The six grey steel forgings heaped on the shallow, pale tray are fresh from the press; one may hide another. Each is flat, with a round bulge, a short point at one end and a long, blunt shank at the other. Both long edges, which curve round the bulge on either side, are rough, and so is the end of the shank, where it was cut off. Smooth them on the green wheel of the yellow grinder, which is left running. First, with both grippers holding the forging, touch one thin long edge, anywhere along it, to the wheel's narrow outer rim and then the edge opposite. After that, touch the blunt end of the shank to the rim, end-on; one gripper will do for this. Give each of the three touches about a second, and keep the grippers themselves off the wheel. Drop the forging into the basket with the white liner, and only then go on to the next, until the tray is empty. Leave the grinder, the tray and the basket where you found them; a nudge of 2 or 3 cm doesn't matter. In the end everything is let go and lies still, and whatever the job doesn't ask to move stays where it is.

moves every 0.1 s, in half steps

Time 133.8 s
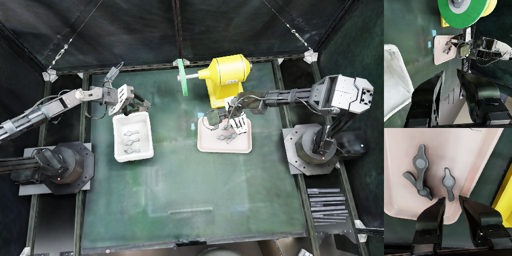C571 R541759343500600499472501596024 L462708340580559513558419509022

R500506498 L509502511500496474500
R500506498 L503506508498494482500
R502506498500502498476 L499506506495494491500
R500506498500502500476 L496510504
R502504496498502500488 L494512503
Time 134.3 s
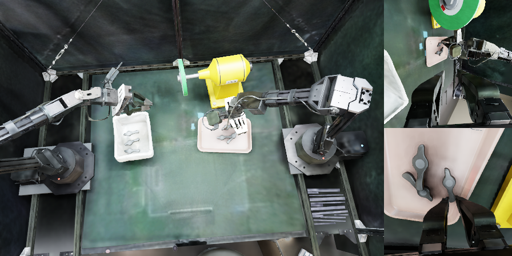C571 R541760343501600499472501596012 L463707341585550514549414510022

R502502496498500500489 L494512503
R500502498500500500489 L494510501
L496508502
L498506500
hold
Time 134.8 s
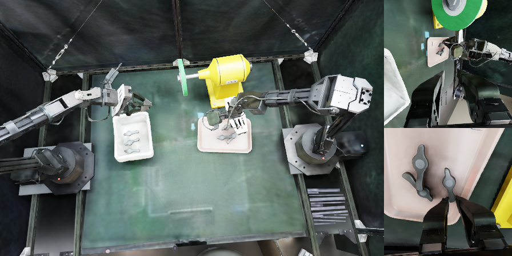C571 R541760343500600499472501596012 L463709341585551514550414511022

hold
hold
hold
hold
hold
